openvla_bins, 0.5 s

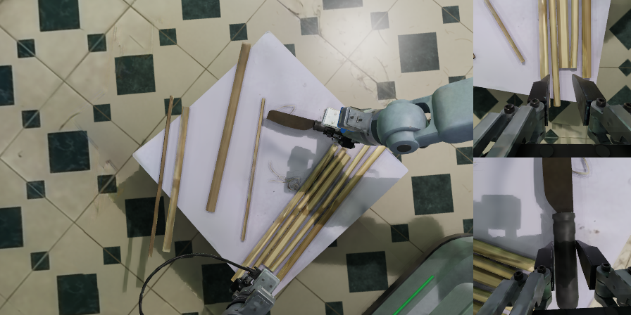R 222 -70 1369, -32 -4 95, 25 -97 4, 25. L 51 264 1268, 22 -23 95, 78 62 -3, 24. Camera 1407, 0 -4 -100

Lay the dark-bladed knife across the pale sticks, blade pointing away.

127 127 126 129 128 128 0 128 128 128 128 128 128 57
